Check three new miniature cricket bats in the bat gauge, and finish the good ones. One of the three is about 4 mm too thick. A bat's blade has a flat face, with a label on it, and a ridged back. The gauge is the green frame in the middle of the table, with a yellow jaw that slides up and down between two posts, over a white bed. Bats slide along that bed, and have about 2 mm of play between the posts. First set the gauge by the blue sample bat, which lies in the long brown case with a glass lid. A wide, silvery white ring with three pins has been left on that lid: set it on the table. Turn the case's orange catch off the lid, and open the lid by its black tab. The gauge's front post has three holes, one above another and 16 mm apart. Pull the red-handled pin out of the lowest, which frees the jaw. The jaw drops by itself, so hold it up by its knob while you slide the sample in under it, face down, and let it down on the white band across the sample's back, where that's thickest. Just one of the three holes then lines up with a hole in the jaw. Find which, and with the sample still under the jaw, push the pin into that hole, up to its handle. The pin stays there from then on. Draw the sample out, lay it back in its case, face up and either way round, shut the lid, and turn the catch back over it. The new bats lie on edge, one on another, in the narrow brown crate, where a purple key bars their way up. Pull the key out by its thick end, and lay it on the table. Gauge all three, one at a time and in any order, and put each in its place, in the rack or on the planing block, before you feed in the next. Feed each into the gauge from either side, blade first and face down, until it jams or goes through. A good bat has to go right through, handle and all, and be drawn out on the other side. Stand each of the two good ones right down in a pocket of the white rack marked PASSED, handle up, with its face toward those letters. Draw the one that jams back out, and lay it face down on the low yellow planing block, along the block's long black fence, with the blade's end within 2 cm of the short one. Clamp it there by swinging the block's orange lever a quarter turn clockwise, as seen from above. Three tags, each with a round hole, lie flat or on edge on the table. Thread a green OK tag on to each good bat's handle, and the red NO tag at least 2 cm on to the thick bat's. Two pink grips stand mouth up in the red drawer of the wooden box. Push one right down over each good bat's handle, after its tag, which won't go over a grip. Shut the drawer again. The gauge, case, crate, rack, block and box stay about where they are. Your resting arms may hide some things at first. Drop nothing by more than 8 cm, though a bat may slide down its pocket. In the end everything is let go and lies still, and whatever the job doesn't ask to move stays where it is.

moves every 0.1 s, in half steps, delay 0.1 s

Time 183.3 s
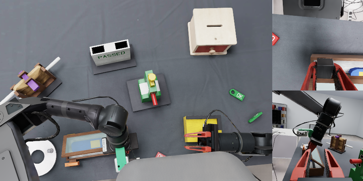C577 R536676254401487500502489599027 L489705244505593463401500485020

L503530484492498499500
L501530484492498499500
L503530486494500499500
L503530486494500499500
L503532488492500499500
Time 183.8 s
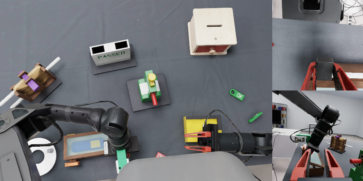C577 R536676254401487500502489599027 L489712241505591460401499485020

L503532490492498499500
L503532490492498499500
L503524492
L503518494
L503514494
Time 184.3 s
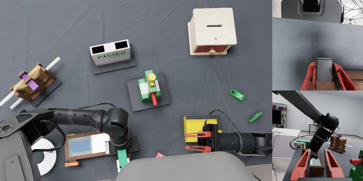C577 R536676254401487500502489599027 L489718240506590456401499485020

L503514494496500498500
L503514494
L503516494
L503514492
L503514492
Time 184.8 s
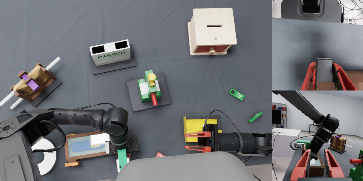C577 R536676254401487500502489599027 L489719240506589455401499486020

L503514492
L503514492
L505514492496498500521
L505514492496498500521
L502508496496498500513
hold
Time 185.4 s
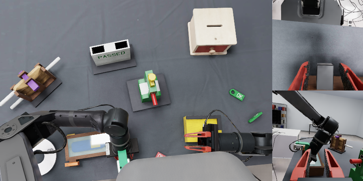C577 R536676254401487500502489599027 L489721239506588454401499485040

hold
hold
hold
L499488508
L499478512
L496472518
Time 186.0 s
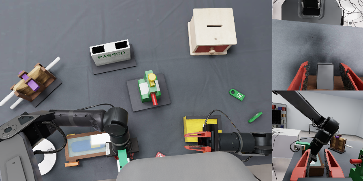C577 R536676254401487500502489599027 L489720239506588453401499485040

L496470520
L496470520
L497478516
L497476508
L500470502
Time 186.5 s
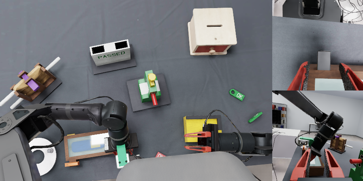C577 R536676254401487500502489599027 L489714243506588453401499485040

L500478502
L500490504
hold
hold
hold
hold
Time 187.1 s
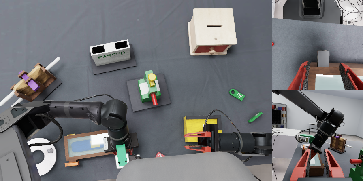C577 R536676254401487500502489599027 L489711243506588453401499485040

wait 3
L496500500502496500500
L480502502504484504500
L457504504507468507500
L433504506509452511500
L415500502509440513500
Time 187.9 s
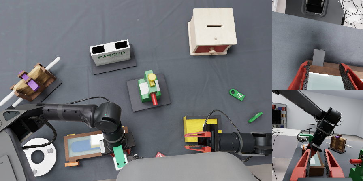C577 R536676254401487500502489599027 L485711243511590457405497470040

L408496498511432513500
L404492491511428511500
L405486485509428509500
L411480480507430509500
L422478477507436509500
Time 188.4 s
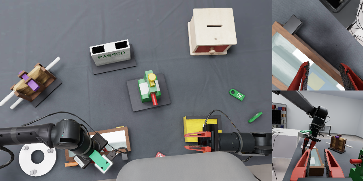C577 R536676254401487500502489599027 L467709241524594475438495422040

L438478478507446507500
L453482484506458505500
L469488489502474502500
L482496496502488500500
L492500499
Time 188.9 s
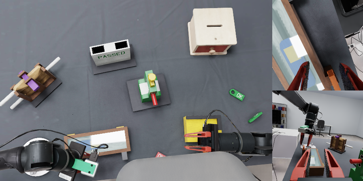C577 R536676254401487500502489599027 L457704236527595488470496405040

hold
hold
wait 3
L484506499500486502500
L451516491502452504500
L418522478503428508500
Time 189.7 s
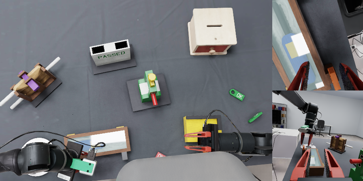C577 R536676254401487500502489599027 L455705238528596493479499402040

L415518466499438510500
L448510471495470508500
L479504486498492504500
L498502496
hold
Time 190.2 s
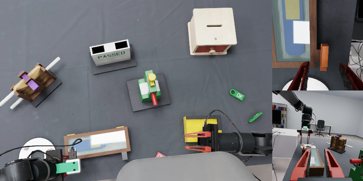C577 R536676254401487500502489599027 L443707234524597503512500401040

hold
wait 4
L502504502500500500495
L506508505500500500495
L508520503500500500494
L510528501500500500494
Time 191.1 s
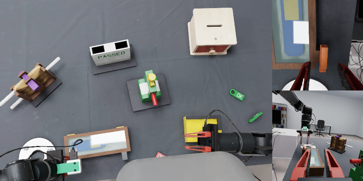C577 R536676254401487500502489599027 L444708234524597503511500401035

L508532497
L506524497
L506518499
L504512500
L502510500
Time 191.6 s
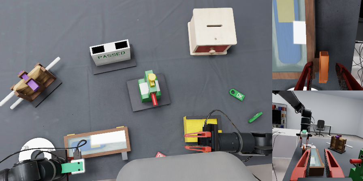C577 R536676254401487500502489599027 L445713234524597503511500401030

L500506502
L500504502
L500502502500498500495
L500502502500498500495
L500502502500500500494
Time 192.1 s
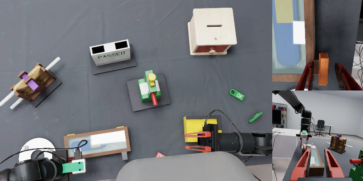C577 R536676254401487500502489599027 L446714234524597503511500401027

L500502502498500500494
L500502502500500500494
L500500502500500500494
L500500500500500500494
L500500500500500500494
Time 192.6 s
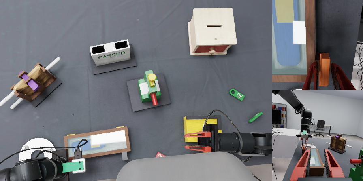C577 R536676254401487500502489599027 L446715234524597503512500401017

L500500500500500500494
L500500500500500500495
L500500500500500500495
L500500500500500500495
L500500500500500500495
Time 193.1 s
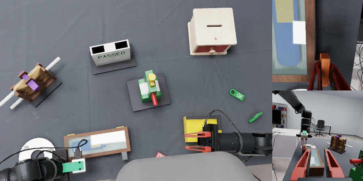C577 R536676254401487500502489599027 L446715234524597503512500401010

L500500500500500500507
L500498500500516500500
L498498502500530500500
L500498500500534500500
L500498500500534500500
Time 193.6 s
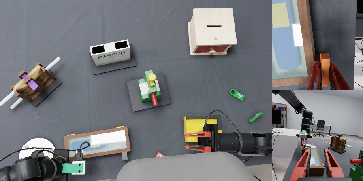C577 R536676254401487500502489599027 L446715234525597499498500400010

L500498500500534500500
L500498500498534500500
L500498500498534500500
L500498500500534500500
L500500500500536500500
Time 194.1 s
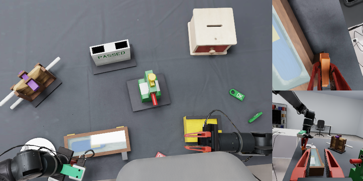C577 R536676254401487500502489599027 L445715233524597491467500406010

L500500500500536500500
L500498500500534500500
L500498500500534500500
L498498500500536500500
L498500500500536502500
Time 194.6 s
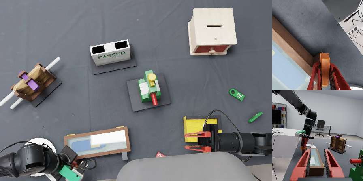C577 R536676254401487500502489599027 L445715233520597485439500421010

L498500500498534502500
L500498500498536500500
L500498500500536500500
L498498500500534500500
L498500500500536500500
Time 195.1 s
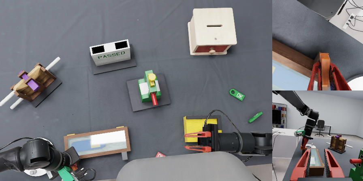C577 R536676254401487500502489599027 L445715233514597479417500444010

L498500500500536502500
L498498500500536502500
L500498500500536500500
L500498500500530500500
L500498500500526500500
